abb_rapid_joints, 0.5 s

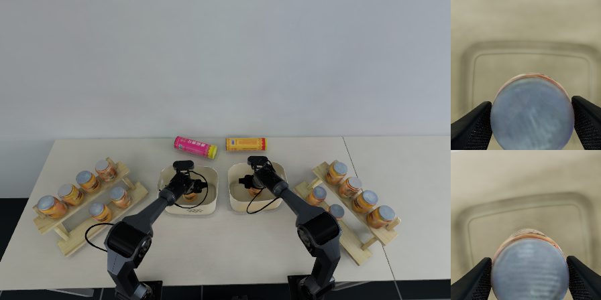R joints 27 107 -78 -12 49 35, 395 -146 129, 34 -2 -94, -6 -100 0, 63. L joints -29 104 -72 16 45 -34, 382 144 131, 35 1 -94, 4 -100 0, 63. Camera -84 21 1085, 57 -3 -82, -4 -100 1
T_ROB_R: MoveAbsJ [26.7,106.8,-77.7,-11.9,49.3,35.1], vmax, fine, tool0;
T_ROB_R: g_MoveTo 62.9;
T_ROB_L: MoveAbsJ [-28.5,104.4,-71.9,15.5,44.5,-34.1], vmax, fine, tool0;
T_ROB_L: g_MoveTo 62.9;

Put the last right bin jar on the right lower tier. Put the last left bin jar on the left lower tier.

T_ROB_R: MoveAbsJ [23.6,95.8,-81.5,-11.6,62.6,34.0], vmax, fine, tool0;
T_ROB_R: g_MoveTo 21.4;
T_ROB_L: MoveAbsJ [-23.1,94.0,-78.8,12.0,62.0,-28.8], vmax, fine, tool0;
T_ROB_L: g_MoveTo 21.8;
